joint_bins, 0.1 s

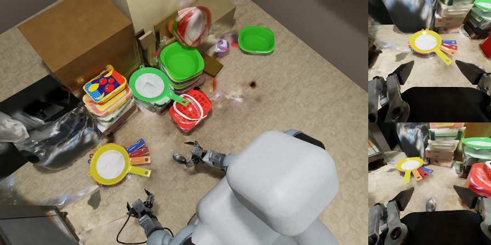R joints -95 74 4 106 -2 -7 1, 329 -11 184, 77 42 -47, 48 -88 1, 98. L joints 97 -15 8 -120 -56 -21 -40, 302 302 222, 79 -6 -61, -5 -100 3, 98. Camera 107 162 1449, 25 -22 -94, -66 -75 0

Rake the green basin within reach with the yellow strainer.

138 132 118 117 127 129 134 228 132 134 128 130 128 117 130 255
